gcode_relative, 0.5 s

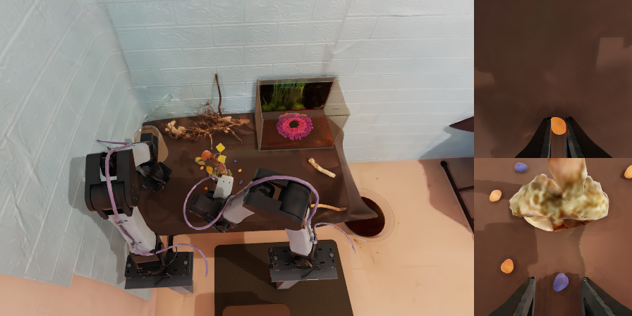R 240 39 21, 75 6 -66, -14 -96 -25, 33. L 282 251 14, -1 0 -100, 76 -65 -1, 10. Camera -166 -25 930, 52 -1 -85, -5 -100 -2

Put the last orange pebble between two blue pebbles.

T1 G91 G1 X-2.3 Y-102.4 Z26.3 A-11.7 B13.6 C0.8 S34.0
T2 G91 G1 X-2.1 Y-21.0 Z38.2 A2.2 B-8.2 C-3.0 S0.0
